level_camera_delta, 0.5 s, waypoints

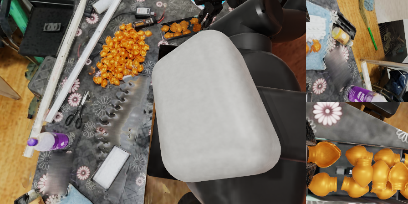R 277 857 656, -17 98 -6, -33 0 94, 28. L -270 648 -364, -70 57 43, 52 -1 85, 92. Camera 900, 0 97 23, 100 0 0

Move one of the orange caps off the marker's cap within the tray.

R498507499499502501515
